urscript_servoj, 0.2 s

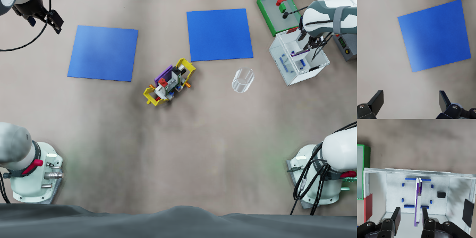R joints 12 -3 -6 -145 -1 141 71, 446 -486 143, -2 0 -100, -91 -41 2, 37. L joints -6 -26 -8 -144 -3 118 7, 398 434 293, 0 0 -100, -32 -95 0, 88. Camera -172 1 1146, 29 0 -96, 1 -100 1
servoj([0.2068, -0.0495, -0.1093, -2.5377, -0.0225, 2.4630, 1.2354]) # right
rq_move(148) # right
servoj([-0.0990, -0.4518, -0.1482, -2.5072, -0.0605, 2.0675, 0.1306]) # left
rq_move(2) # left

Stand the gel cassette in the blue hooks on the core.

servoj([0.2035, -0.0543, -0.1118, -2.5827, -0.0238, 2.5221, 1.2653]) # right
rq_move(146) # right
rq_move(0) # left
